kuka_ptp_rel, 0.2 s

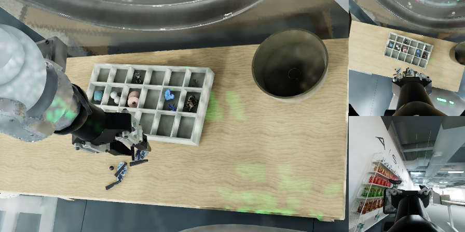R joints -109 55 137 103 44 -19 5, -10 -888 925, 28 -86 44, -96 -25 11, 98. L joints 148 33 -84 -121 -159 6 -63, 302 211 279, -1 0 -100, 26 -97 0, 31. Camera 151 -185 933, 27 45 -85, 16 -89 -42

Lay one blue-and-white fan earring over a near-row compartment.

L: PTP_REL {A1 -0.26, A2 0.87, A3 -0.32, A4 3.74, A5 -0.36, A6 3.85, A7 1.14}
L: GRIP(24.4)
